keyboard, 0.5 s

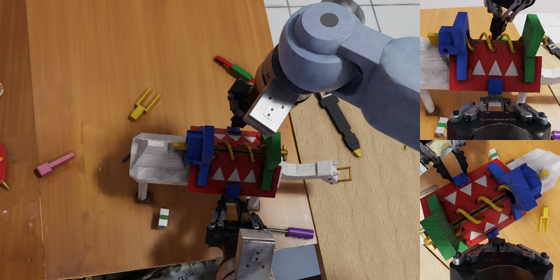R 148 738 306, -14 99 8, -84 -17 52, 0. L 144 771 185, 3 70 71, 100 -1 -3, 22. Camera 872, 13 93 35, 99 -14 0

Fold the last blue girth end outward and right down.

L> d1 z14
